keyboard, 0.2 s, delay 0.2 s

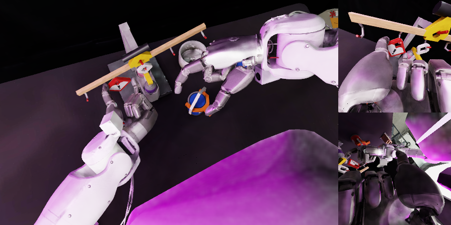R 59 531 214, -46 66 -59, 79 0 -62, 65, tips -50 -61 196, -47 -141 201, -24 -81 96, -2 -80 90, 17 -88 80. L -128 645 306, -36 -17 92, 85 35 40, 64, tips -50 62 189, -50 142 195, -24 86 93, -4 87 86, 15 92 76. Camera 795, 0 94 33, 100 0 0

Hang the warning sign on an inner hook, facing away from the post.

R> z3 L> d2 r3 s7 z3
